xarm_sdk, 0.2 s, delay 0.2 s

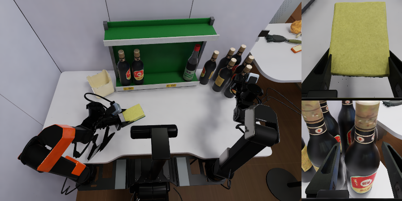R 416 -481 196, 93 -35 -7, -35 -94 -1, 53. L 247 103 103, 39 -83 -38, -90 -43 0, 63. Camera -131 23 838, 54 -3 -84, -2 -100 2
right.set_servo_cartesian([416.0, -480.9, 196.5, -175.8, -85.7, -24.7])
right.set_gripper_position(483)
left.set_servo_cartesian([247.0, 103.0, 102.8, -179.5, -67.4, -65.3])
left.set_gripper_position(574)

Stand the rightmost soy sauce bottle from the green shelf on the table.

right.set_servo_cartesian([401.5, -370.7, 218.6, -171.8, -87.4, -20.3])
right.set_gripper_position(535)
left.set_servo_cartesian([247.8, 102.5, 104.7, -179.4, -67.4, -65.3])
left.set_gripper_position(213)
